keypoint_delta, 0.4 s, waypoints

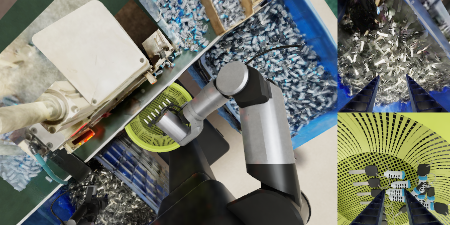R 8 861 -170, 0 100 0, 63 0 -78, 39. L -370 890 -611, -1 100 -7, 100 0 -4, 54. Camera 756, 0 99 -17, 100 0 0

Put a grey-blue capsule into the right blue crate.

R501498500523500469474500529 L500500500504500500495500501
